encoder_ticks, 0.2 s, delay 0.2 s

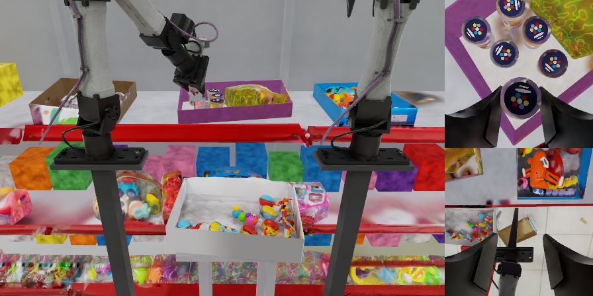R joints -10 84 111 -88 -5 -9, 270 -352 705, 49 -1 -87, -1 -100 0, 63. L joints -29 94 49 5 0 0, 368 110 461, 68 -36 -64, -47 -88 0, 46. Camera -697 13 763, 90 1 -44, 1 -100 0
1929,3009,3308,1051,1997,1947,63,1720,3115,2608,2103,2044,2044,46

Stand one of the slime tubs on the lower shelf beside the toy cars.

1929,3009,3308,1051,1997,1947,62,1782,2968,2636,1952,2098,2088,34
